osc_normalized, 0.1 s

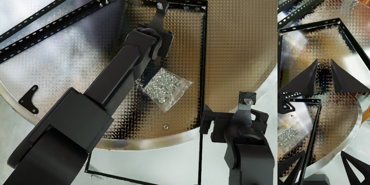R 449 -232 51, 79 0 -62, -1 -100 -2, 99. L 678 -61 48, 67 -29 -68, -39 -92 0, 34. Camera 264 -45 607, 38 7 -92, 6 -100 -5

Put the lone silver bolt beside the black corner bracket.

[0.000, 0.000, 0.000, 0.000, 0.000, 0.000, -0.99, 0.002, 0.003, 0.001, 0.000, 0.000, 0.000, 0.28]
